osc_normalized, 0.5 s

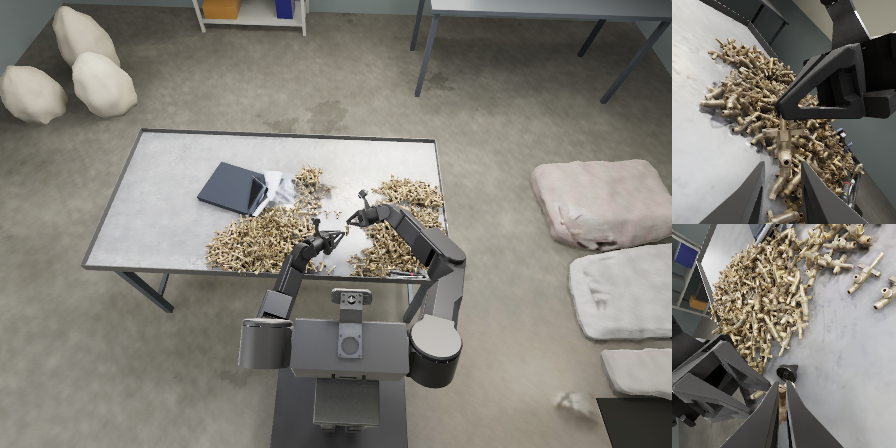R 559 3 141, 1 83 -55, 58 -46 -67, 5. L 515 37 122, 59 -79 -16, -54 -54 64, 25. Camera -194 29 1373, 52 2 -86, 5 -100 1

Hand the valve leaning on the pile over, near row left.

[0.000, -0.003, -0.005, 0.001, 0.001, -0.003, 1.00, 0.021, -0.062, -0.011, 0.000, 0.000, 0.000, 0.46]
